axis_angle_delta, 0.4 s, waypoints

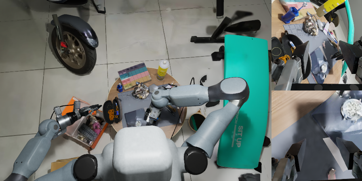R 254 -97 52, -18 13 -98, 44 90 4, 52. L 333 220 201, 45 -81 -37, -35 -54 76, 48. Camera 27 14 1258, 34 -2 -94, -8 -100 0

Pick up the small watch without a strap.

right position: 0.6 -6.3 -0.5; rotation: -0.30 -0.55 0.78 19.4; gripper: 5.3
left position: 1.5 -9.4 -2.5; rotation: -0.88 0.42 -0.22 19.7; gripper: 4.7
